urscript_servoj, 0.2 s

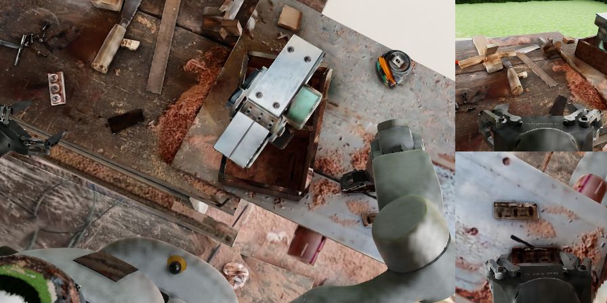R joints -137 -62 43 78 -67 38 18, 481 -370 24, -7 -1 -100, -50 87 2, 85. L joints 128 -73 -74 -137 -28 30 32, 304 329 160, 80 -24 -55, -28 -96 2, 102. Camera 142 -178 1371, 20 10 -97, 43 -90 0
servoj([-2.3835, -1.0741, 0.7585, 1.3652, -1.1699, 0.6593, 0.3077]) # right
rq_move(42) # right
servoj([2.2362, -1.2657, -1.2936, -2.3872, -0.4966, 0.5261, 0.5574]) # left
rq_move(0) # left

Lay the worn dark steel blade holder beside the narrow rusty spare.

servoj([-2.3865, -1.1368, 0.6854, 1.3511, -1.1099, 0.6004, 0.3286]) # right
rq_move(79) # right
